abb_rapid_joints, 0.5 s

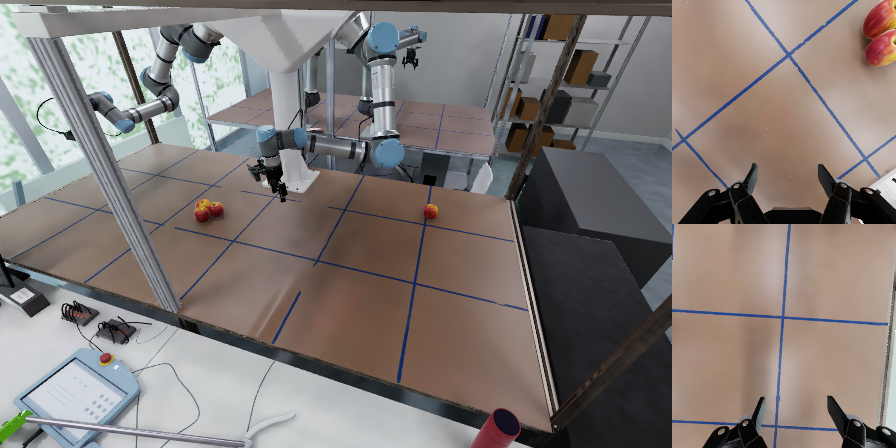R joints 90 -97 98 -90 131 -4, 442 -835 209, 0 -5 -100, 8 -100 5, 87. L joints -36 -128 -104 -74 -117 -24, 422 144 155, -6 4 -100, -63 -78 1, 88. Camera 1492 742 899, -77 -24 -60, -30 95 1
T_ROB_R: MoveAbsJ [90.2,-96.7,98.4,-90.2,131.2,-3.8], vmax, fine, tool0;
T_ROB_R: g_MoveTo 87.3;
T_ROB_L: MoveAbsJ [-35.9,-128.4,-104.1,-73.9,-116.8,-23.7], vmax, fine, tool0;
T_ROB_L: g_MoveTo 87.6;

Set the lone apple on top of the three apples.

T_ROB_R: g_MoveTo 87.4;
T_ROB_L: MoveAbsJ [-41.1,-107.2,-127.8,-67.4,-121.6,-25.1], vmax, fine, tool0;
